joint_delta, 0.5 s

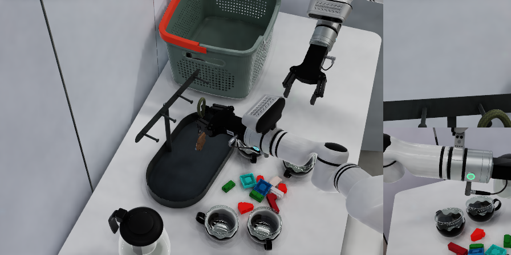R joints 26 117 -56 -49 -108 -98 80, 319 -71 160, 10 92 -38, 97 -17 -15, 58. L joints -31 -109 149 67 -113 39 58, 519 68 164, 92 -31 -24, -32 -95 0, 24. Camera 271 814 1060, 22 -60 -77, -94 -34 0

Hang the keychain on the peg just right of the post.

L458475490416527478442476
